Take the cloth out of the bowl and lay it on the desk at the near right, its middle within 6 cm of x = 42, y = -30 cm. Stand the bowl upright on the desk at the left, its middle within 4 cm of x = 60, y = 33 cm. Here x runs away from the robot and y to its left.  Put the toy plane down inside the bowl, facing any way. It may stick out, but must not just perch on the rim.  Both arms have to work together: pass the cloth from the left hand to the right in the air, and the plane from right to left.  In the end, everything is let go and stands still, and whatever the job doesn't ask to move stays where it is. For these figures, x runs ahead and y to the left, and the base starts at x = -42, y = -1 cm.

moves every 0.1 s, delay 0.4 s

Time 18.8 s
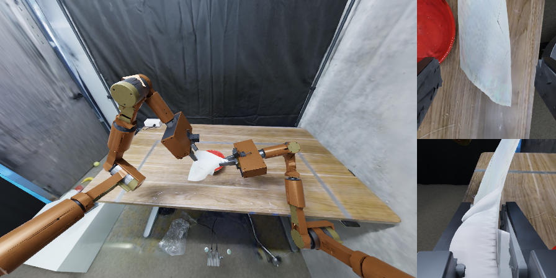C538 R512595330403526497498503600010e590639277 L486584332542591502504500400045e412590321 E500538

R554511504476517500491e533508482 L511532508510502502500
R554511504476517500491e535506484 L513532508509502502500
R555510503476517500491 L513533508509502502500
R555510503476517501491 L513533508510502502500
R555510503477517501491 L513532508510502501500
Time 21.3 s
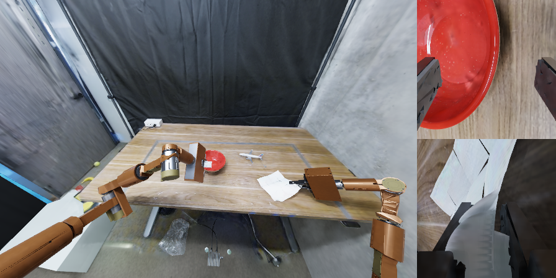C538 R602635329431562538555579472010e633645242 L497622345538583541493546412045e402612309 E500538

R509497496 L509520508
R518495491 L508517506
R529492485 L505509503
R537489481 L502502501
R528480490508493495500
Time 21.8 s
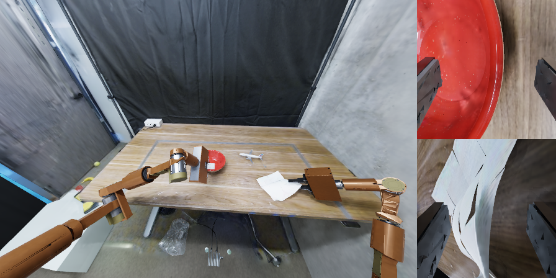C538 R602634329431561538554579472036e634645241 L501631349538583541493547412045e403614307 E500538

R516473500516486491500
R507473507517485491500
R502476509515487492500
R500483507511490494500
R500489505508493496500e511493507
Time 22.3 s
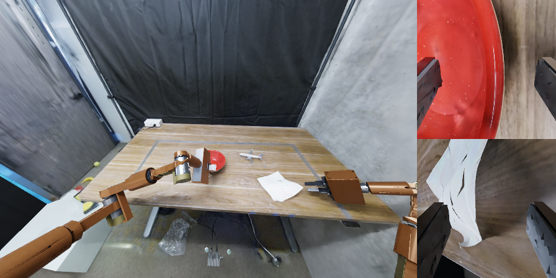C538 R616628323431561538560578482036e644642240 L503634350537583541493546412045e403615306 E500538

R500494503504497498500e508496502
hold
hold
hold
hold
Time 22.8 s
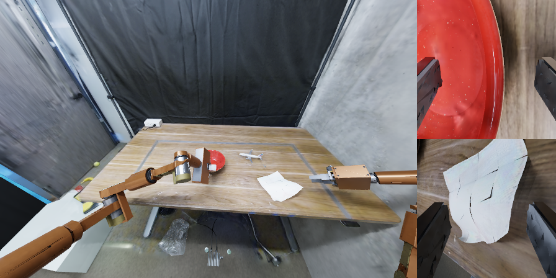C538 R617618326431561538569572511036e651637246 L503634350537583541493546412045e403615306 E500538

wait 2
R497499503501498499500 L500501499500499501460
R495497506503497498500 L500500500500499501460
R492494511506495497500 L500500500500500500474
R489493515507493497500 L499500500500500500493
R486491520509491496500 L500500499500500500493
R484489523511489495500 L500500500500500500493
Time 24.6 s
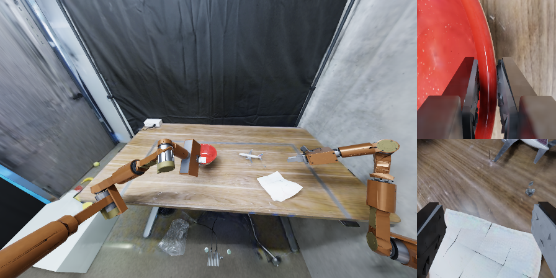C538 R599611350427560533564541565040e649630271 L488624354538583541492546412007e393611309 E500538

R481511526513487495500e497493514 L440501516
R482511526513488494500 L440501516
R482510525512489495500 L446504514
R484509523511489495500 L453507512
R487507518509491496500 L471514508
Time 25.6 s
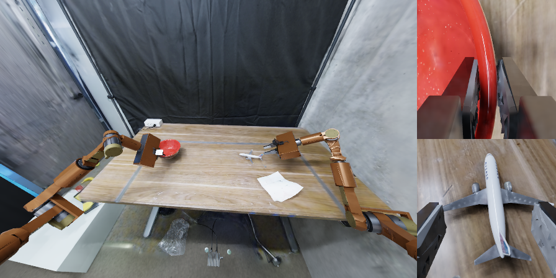C538 R582620376426561528531494595040e641624287 L434628369537583541493546412007e351612296 E500538

Le504504499
hold
hold
hold
R499507501498500500500 L501500500500500500533
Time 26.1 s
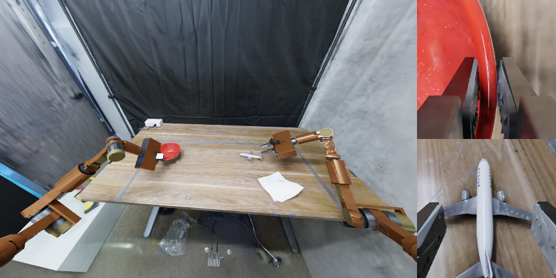C538 R580621378426561527527489596040e640624289 L433634369537583541493546412007e350615293 E500538

R497515502497500501500 L501500500500500500533
R495522503495500501500 L500500500500500500519
R494527504494499501500
R494522504495499501500 L497491496
R496516503496500501500 L494482493
R498508501 L490472490
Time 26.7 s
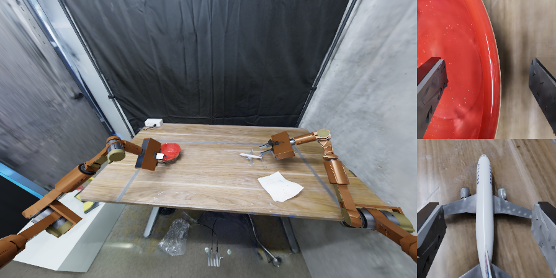C538 R579625379425561526527492596040e638624289 L433634369537583541493546412039e350615293 E500538

L488465487
L490470490
L492478493
L496489497
L499497499
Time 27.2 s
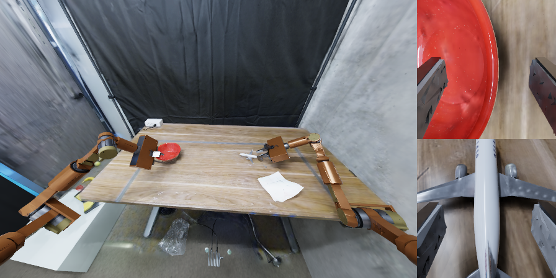C538 R577635381425562521526500596040e636625290 L431625365538583540493546412039e348613294 E500538

hold
hold
R497506500
R493512501
R492515501
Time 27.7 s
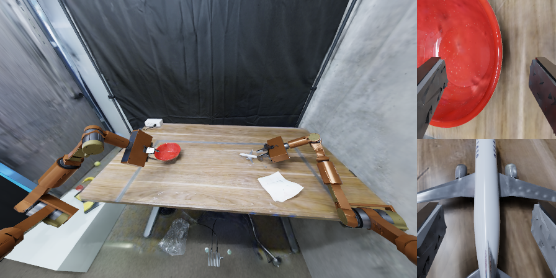C538 R577635381425562521526500596040e636625290 L428617363538583541493547412039e347609296 E500538

R492515501500499501500
R496509501500499501468
R499502500499500500468
R500500500500500500486
R500500500500500500494
R500500500500500500494
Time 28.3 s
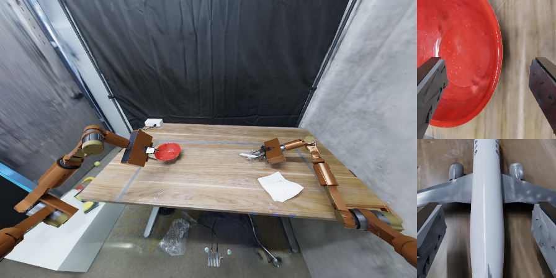C538 R574639382424561521525499597032e634626289 L428617363538583541493547412039e347609296 E500538

R500500500500500500494
hold
hold
hold
hold
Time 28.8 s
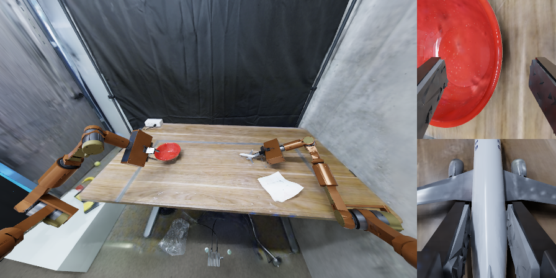C538 R573640382424561520525500597016e634626289 L428617363538583541493547412039e347609297 E500538

R505491499 L506498497498500501500
R510481498 L511497494497501502500
R504470489 L519494491496503503500
R496462482 L525493488494503504500
R473474473500501500490 L533489484492503504500
R453487466 L538488480491504505500
R444494462500501500490 L541487479491505506500
R443494463 L542487478491505506500
R443494462501501500490 L543486477490505506500
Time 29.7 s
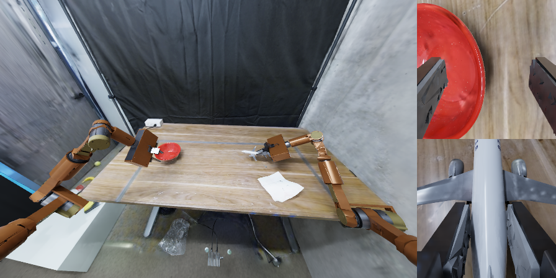C538 R573627376424561521526500596016e634626289 L437615358534588532488538408039e356606304 E500538

R444493463e463516488 L543486477490505507500e558483519
R444493463500501500490e460514489 L542486478490505507500e558483515
R443493463 L543487477490505506500
R443493463500501501490 L542489480491504505500
R443493463 L541491482493504504500
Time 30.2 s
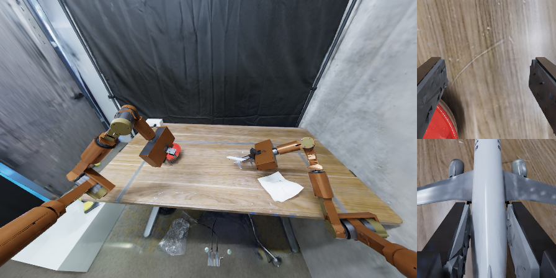C538 R544623357424562523528499596016e622634283 L457609346525596513478519404039e380597318 E500538

R449493466500501500490 L535495488496503503500
R455494470e457505487 L530500494
R467495479e463504487 L522501497
R476496484 L516501498
R489498493 L508501499
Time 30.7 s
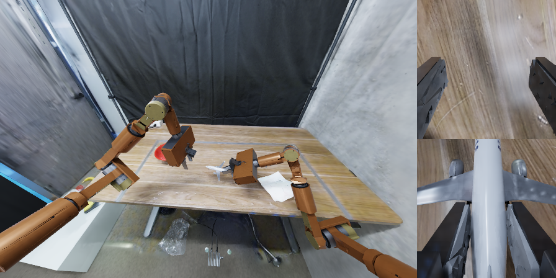C538 R515620338425562524530500595016e603640278 L478604336516599496470501405039e406588322 E500538

R497499498 L502500500
hold
hold
hold
L501511500
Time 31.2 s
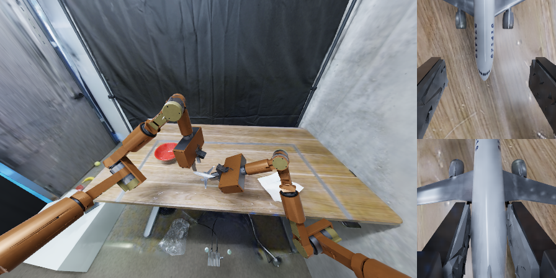C538 R502618330425562524531500595016e590641274 L486605334514599495469500405039e413587322 E500538

L502521501
L503528500499499500500
L503531500
L503528499
L503523499
L502512499500500500469
L500503500500500500469
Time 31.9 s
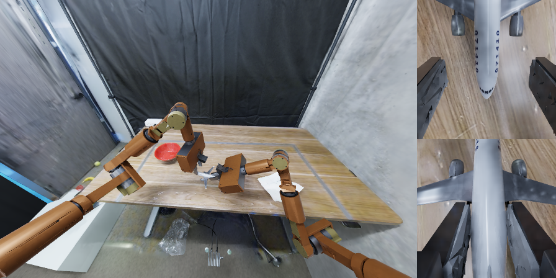C538 R502618330425562524531500595016e590641274 L488613334515599495470500405039e412591320 E500538

L500500500500500500487
L500500500500500500494
L500500500500500500494
L500500500500500500495
hold
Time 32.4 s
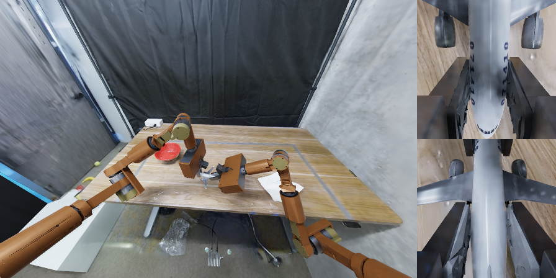C538 R502618330425562524531500595016e590641274 L488621334514599495470499405014e411596318 E500538

hold
hold
hold
R500500500500501500522
R499500500500501500522
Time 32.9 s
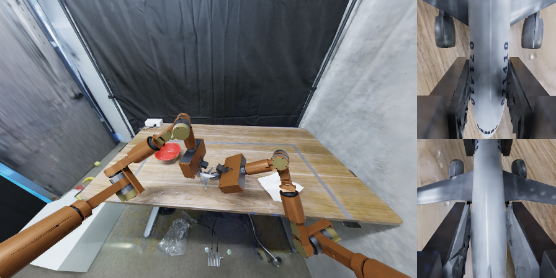C538 R502618330425562524531500595016e590641274 L488621334514599495470499405014e411596318 E500538

R500500500501500500510
hold
hold
hold
hold
hold
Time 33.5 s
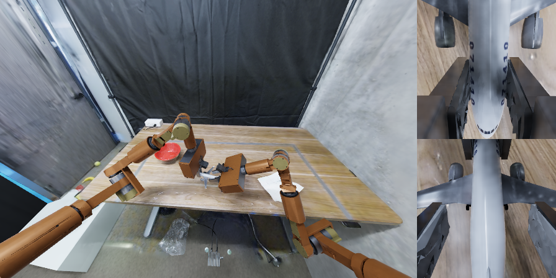C538 R502618330425561525532500595037e590641274 L488621334514599495470499405014e411596318 E500538

R508494497
R515488495
R526485491 L492497503
R535484488e507500500 L484495506
R531492489e505503495 L473494515499499499490
R522499491 L464494523499498497490
R511501495 L458498533499494495504
R503500499 L456503539499492493500
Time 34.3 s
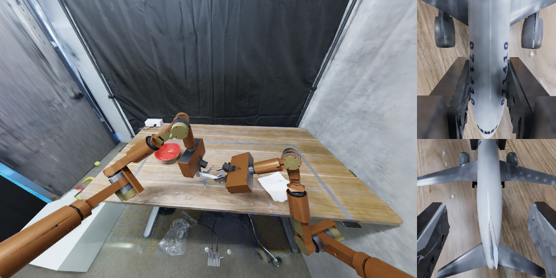C538 R510613327425561525532499595037e592640275 L487620335515599495470499405014e409595318 E500538

L454505542499492493490
L454505542499492493490
L454504542499492493490
Re493501497 L454504542499492493504
Re492501497 L455504542499492492500e475501495
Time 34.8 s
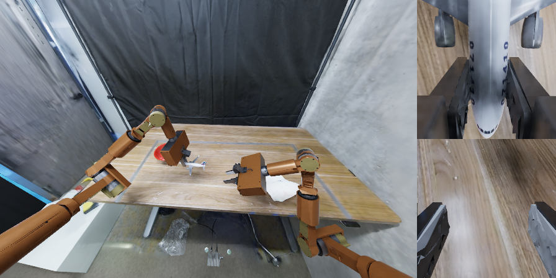C538 R518611324425561526532500595037e594641273 L467619350523597495477500403014e392596319 E500538

L455504542498492492490e479500496
L461504536498493494490
L466503531499494495504
L476502522500496496500
L485501515500497497490
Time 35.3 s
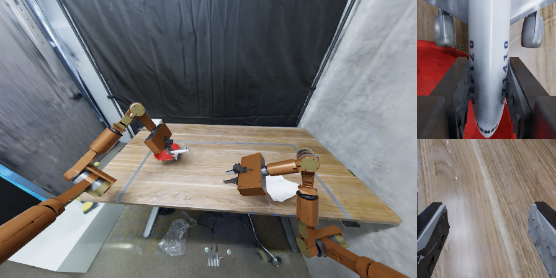C538 R518611324425561525532499595037e593641273 L444621373537593497491500400014e375597317 E500538

L492500507
Re495500498 L498500502500500499504
Re495500498
L500500500500500500490
hold
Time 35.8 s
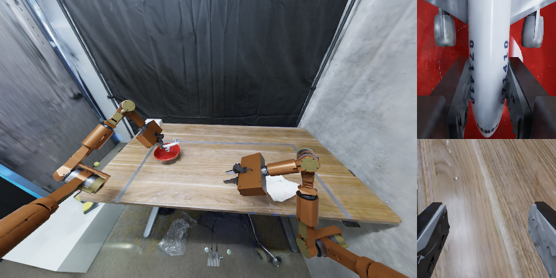C538 R518611324425561525532499595037e593641273 L430622385544590499499499400014e369594317 E500538

L500500500500500500504
L500508500
L499516500500500500490
L499524500
L500528500499500500504
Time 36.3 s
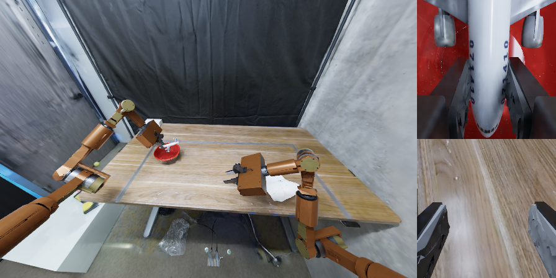C538 R518611324425561525532499595037e592641272 L430622385545590499499499400014e369595317 E500538

L500525499
L500520499500500500490
L500516499
L500513499
L500507500500500500504
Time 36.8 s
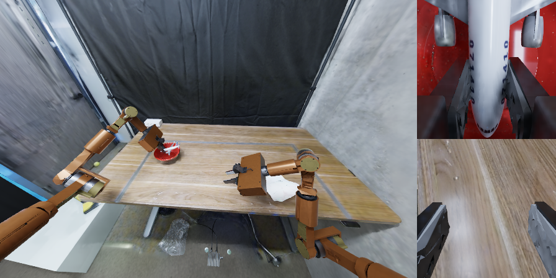C538 R518611324425561525532499595037e592641272 L429632386545589499500499400014e368598315 E500538

L500502500
L500500500500500501490
hold
L500500500500500500504
hold
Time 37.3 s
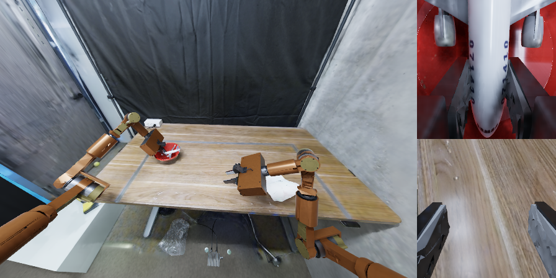C538 R518611324425561525532499595037e591641272 L429638386545589499500499400014e368601313 E500538

L500500500500500500490
L500500500500500500518
L500500500500500500519
L500500500500500500508
hold
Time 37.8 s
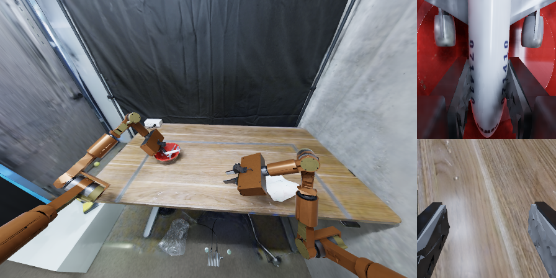C538 R518611324425561525532499595037e591641272 L430638386544590499499499400014e368601313 E500538

hold
hold
L496492500
L492484500
L487471500
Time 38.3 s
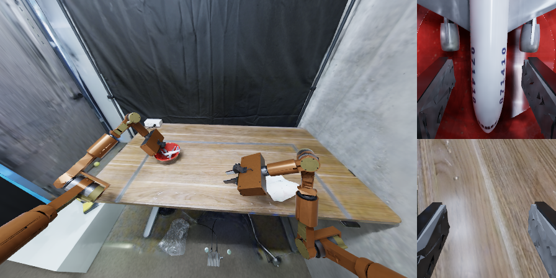C538 R518611324425561525532499595037e591641272 L430638386544590499499499400032e368601313 E500538

L483461500
L481458501
L482459501
L486469501
L490478501
L495490501
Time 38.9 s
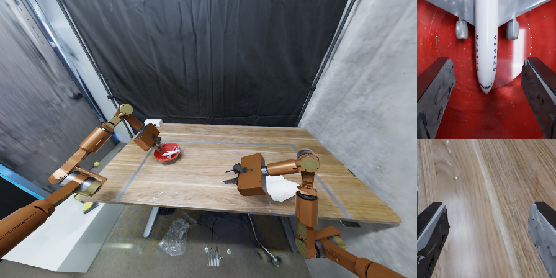C538 R518611324425561525532499595037e591641272 L424625385545590499499499400032e365596315 E500538

L499497501
hold
hold
hold
hold
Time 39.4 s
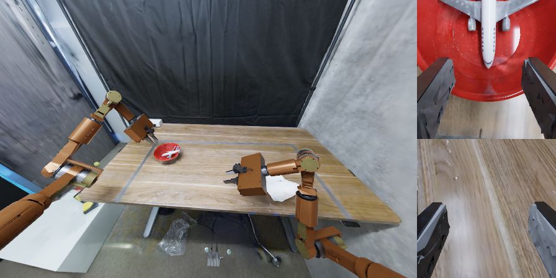C538 R518611324425561525532499595037e591641272 L419613386545589499499500400032e363589317 E500538

hold
hold
hold
hold
hold
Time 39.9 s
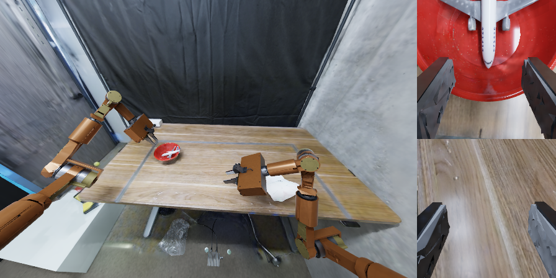C538 R518611324425561525532499595037e591641272 L419613386545589499499500400032e363589318 E500538

hold
hold
hold
hold
hold
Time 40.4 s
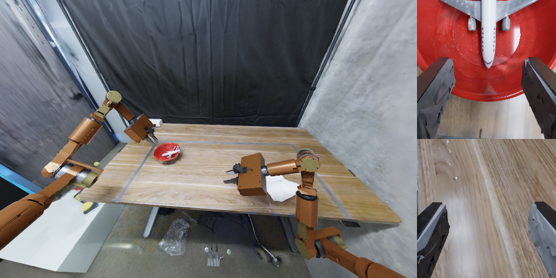C538 R518611324425561525532499595037e591641272 L419613386545589499499500400032e363589318 E500538

done
